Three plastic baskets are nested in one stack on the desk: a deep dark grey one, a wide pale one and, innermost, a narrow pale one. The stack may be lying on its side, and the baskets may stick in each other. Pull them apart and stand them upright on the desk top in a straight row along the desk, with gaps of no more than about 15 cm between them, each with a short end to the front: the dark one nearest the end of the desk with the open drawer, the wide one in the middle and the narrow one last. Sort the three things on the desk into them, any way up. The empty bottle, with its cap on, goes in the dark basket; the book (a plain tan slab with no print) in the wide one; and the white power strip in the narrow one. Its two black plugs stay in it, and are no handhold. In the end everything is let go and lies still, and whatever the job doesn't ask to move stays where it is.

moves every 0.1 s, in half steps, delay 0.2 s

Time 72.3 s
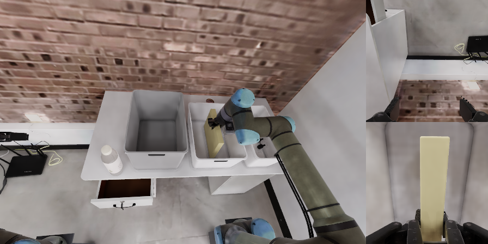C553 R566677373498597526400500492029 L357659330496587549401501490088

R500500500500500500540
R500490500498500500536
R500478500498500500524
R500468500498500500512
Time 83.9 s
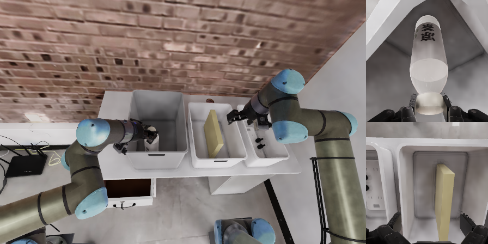C553 R580643356498597525400500492087 L486658349546571554424500565040

L500508500500500500540
L500506500500500500540
L500502502500500500540
L500500502500500500540
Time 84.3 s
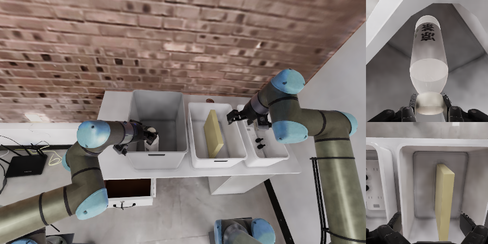C553 R580643356498597525400500492087 L486659349546571554424500565043

L500488500500500500527
L500476500500500500514
L500466500
L500466500
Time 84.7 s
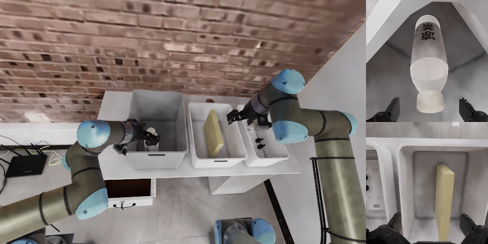C553 R580643356498597525400500492087 L486658349546571554424500565087

L500464500
L500464500
L500464500
L500468500
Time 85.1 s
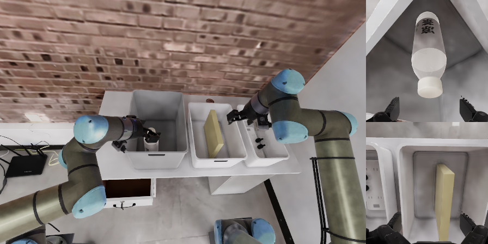C553 R580643356498597525400500492087 L486652349546571554424500565087

L500480500
L500490500
hold
hold
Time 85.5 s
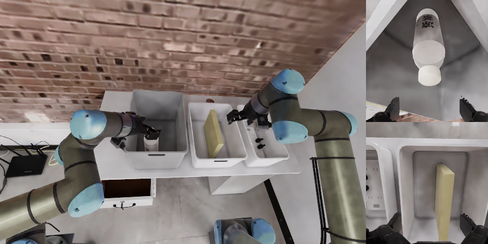C553 R580643356498597525400500492087 L486648349546571554424500565087

L492484487
L468450452
L430412410
L401394388
L394406395
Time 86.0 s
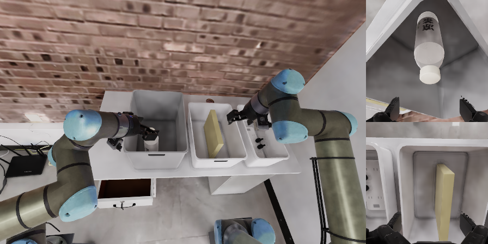C553 R580643356498597525400500492087 L484645347545571554424500565087

L418436428
L457470465
L489492491
hold
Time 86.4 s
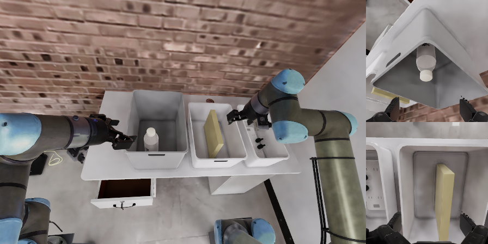C553 R580643356498597525400500492087 L466628328546571554424500565087

hold
hold
hold
hold
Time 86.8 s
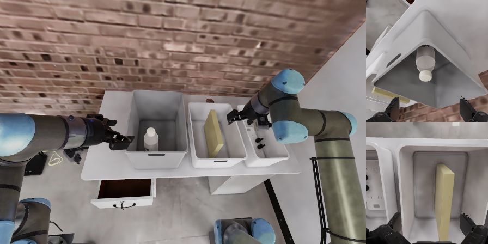C553 R580643356498597525400500492087 L465627327546571554424500565087

hold
hold
hold
hold
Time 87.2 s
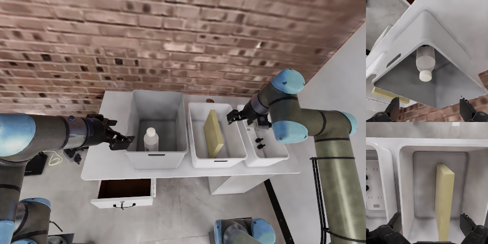C553 R580643356498597525400500492087 L465627327546571554424500565087

hold
hold
hold
hold
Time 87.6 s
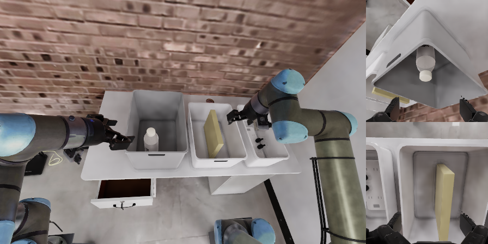C553 R580643356498597525400500492087 L466627327546571554424500565087

done
